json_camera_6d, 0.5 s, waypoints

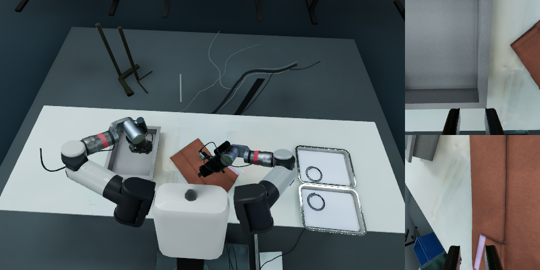R -5 226 1279, -60 52 61, 65 -13 75, 24. L -327 94 1237, -1 47 88, 100 5 -2, 25. Camera 1343, 1 -47 -88
{"right": {"position": [-0.005, 0.226, 1.279], "rotation": [-0.467, -0.847, 0.256, 0.650, -0.132, 0.748], "gripper": 0.024}, "left": {"position": [-0.327, 0.094, 1.237], "rotation": [0.055, -0.878, 0.475, 0.998, 0.054, -0.016], "gripper": 0.025}}

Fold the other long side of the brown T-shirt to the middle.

{"right": {"position": [0.071, 0.206, 1.366], "rotation": [-0.578, -0.738, 0.348, 0.796, -0.416, 0.440], "gripper": 0.025}, "left": {"position": [-0.327, 0.094, 1.237], "rotation": [0.055, -0.878, 0.475, 0.998, 0.054, -0.016], "gripper": 0.025}}
